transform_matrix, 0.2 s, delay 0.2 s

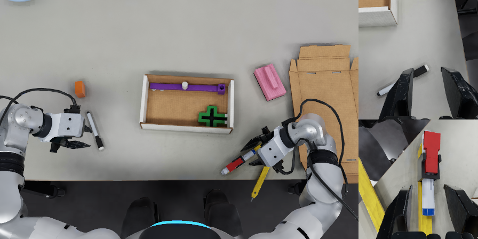R 238 -162 30, -26 66 -71, 78 57 24, 35. L 257 227 100, -2 -61 -79, -100 4 -1, 30. Camera 60 6 938, 28 1 -96, 3 -100 0
right matrix: -0.563 0.785 -0.259 0.238 0.491 0.570 0.659 -0.162 0.664 0.244 -0.706 0.030; gripper: 0.035
left matrix: -0.039 -0.999 -0.021 0.257 -0.794 0.044 -0.606 0.227 0.607 -0.007 -0.795 0.100; gripper: 0.030

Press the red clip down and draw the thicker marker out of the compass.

right matrix: -0.563 0.785 -0.258 0.240 0.492 0.569 0.659 -0.161 0.664 0.244 -0.707 0.027; gripper: 0.000
left matrix: -0.040 -0.999 -0.019 0.257 -0.794 0.044 -0.607 0.227 0.607 -0.009 -0.795 0.100
